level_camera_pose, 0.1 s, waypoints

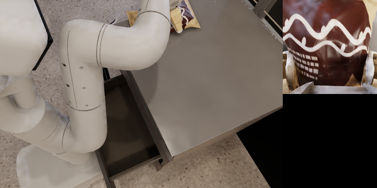R 129 668 644, 21 98 2, 44 -7 -90, 130. Camera 684, 0 91 41, 100 0 0
R532667411521598502544493410130

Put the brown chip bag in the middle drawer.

R532664411521598503544493411087
